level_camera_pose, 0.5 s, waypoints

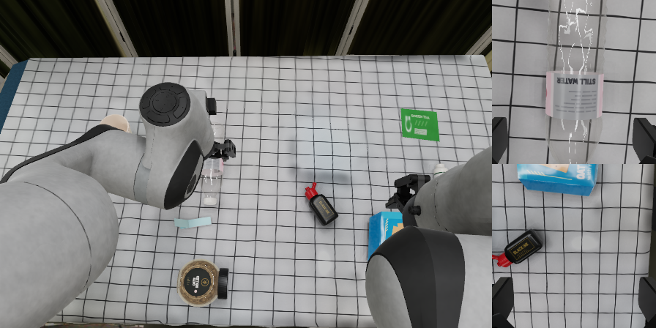R 228 548 81, -2 100 0, -5 0 -100, 85. L -97 743 284, 4 99 14, 100 -5 2, 85. Camera 862, 0 94 34, 100 0 0
R557637270498600500495500400085 L476686321504599514600495502085

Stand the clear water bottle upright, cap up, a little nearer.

L477707324505599514600495499085
